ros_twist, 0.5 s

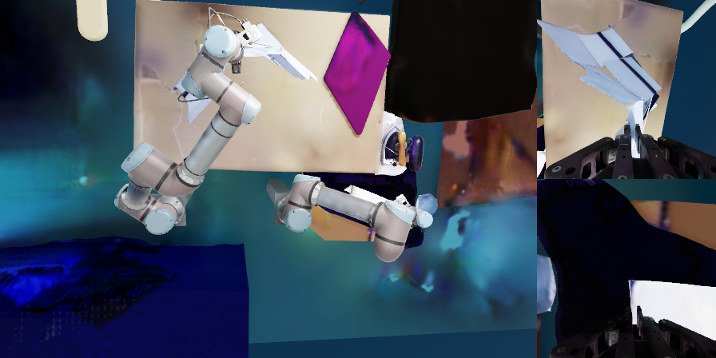R -19 -942 121, 0 0 -100, -1 100 0, 9. L 655 -26 737, 9 -18 -98, 99 10 7, 9. Camera 419 1 1956, -15 -11 -98, 2 -99 11

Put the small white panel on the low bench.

right_twist: {linear: {x: -0.001, y: -0.006, z: -0.033}, angular: {x: 0.00, y: 0.00, z: 0.00}}
right_gripper: {position: 0.000}
left_twist: {linear: {x: 0.000, y: 0.000, z: 0.000}, angular: {x: 0.00, y: 0.00, z: 0.00}}
left_gripper: {position: 0.000}
